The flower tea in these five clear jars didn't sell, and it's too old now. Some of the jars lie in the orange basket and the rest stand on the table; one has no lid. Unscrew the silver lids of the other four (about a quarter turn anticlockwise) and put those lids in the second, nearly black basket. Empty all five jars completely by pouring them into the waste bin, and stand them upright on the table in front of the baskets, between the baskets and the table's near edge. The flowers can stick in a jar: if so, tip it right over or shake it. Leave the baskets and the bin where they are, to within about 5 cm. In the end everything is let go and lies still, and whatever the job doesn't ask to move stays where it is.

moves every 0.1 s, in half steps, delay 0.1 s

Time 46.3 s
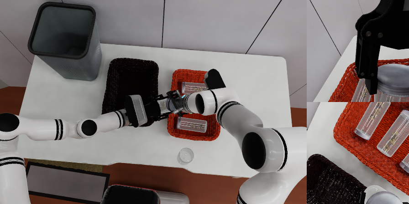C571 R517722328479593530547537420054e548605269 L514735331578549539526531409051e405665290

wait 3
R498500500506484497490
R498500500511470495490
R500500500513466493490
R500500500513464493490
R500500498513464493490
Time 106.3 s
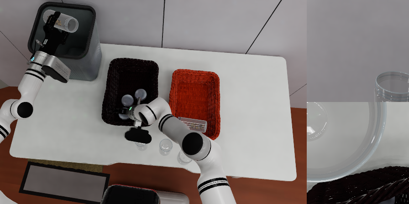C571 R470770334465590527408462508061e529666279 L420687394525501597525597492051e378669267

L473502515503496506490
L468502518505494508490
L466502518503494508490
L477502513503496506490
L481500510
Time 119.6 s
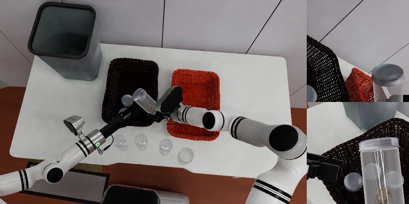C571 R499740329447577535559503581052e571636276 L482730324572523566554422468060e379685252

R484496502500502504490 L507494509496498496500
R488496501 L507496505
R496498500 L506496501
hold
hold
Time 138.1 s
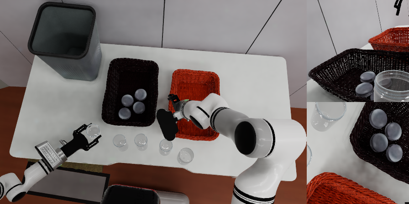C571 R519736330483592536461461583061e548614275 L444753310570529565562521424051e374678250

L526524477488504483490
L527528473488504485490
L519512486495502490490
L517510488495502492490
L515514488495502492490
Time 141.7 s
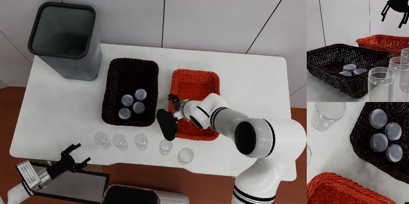C571 R519736330483592536461461583061e548614275 L434755290576525560562501421060e374681243

hold
hold
hold
hold
hold
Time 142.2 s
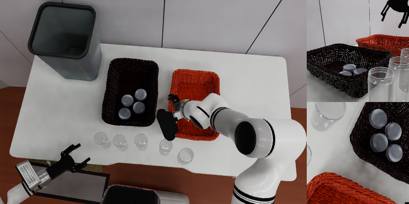C571 R519736330483592536461461583061e548614275 L433755290576525560561501421060e374681243

hold
hold
hold
hold
hold
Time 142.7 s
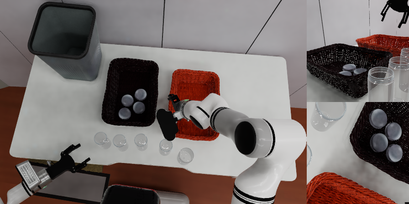C571 R519736330483592536461461583061e548614275 L433755290576525560561501421060e374681243

hold
hold
hold
hold
hold
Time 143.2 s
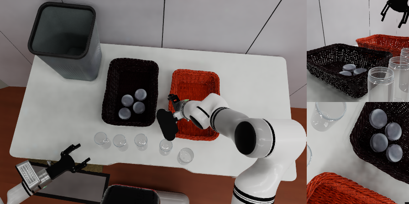C571 R519736330483592536461461583061e548614275 L433755290576525560561501421060e374681243

done
